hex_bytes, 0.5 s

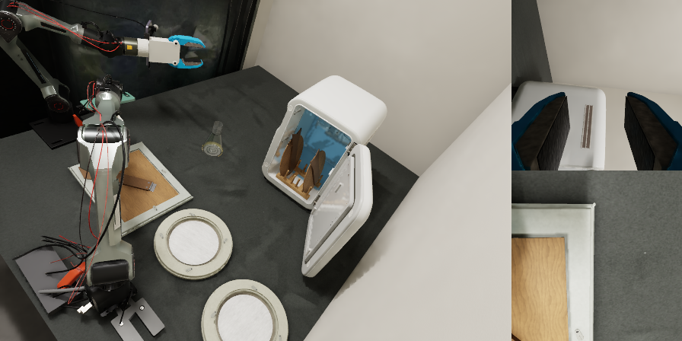R -288 831 786, -4 99 15, 71 -8 70, 23. L -60 541 1083, 95 -2 30, -6 -99 11, 49. Camera 863, 19 69 70, 96 -27 0

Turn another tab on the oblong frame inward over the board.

7A48367F8800800800DAF800800800800800800AF0
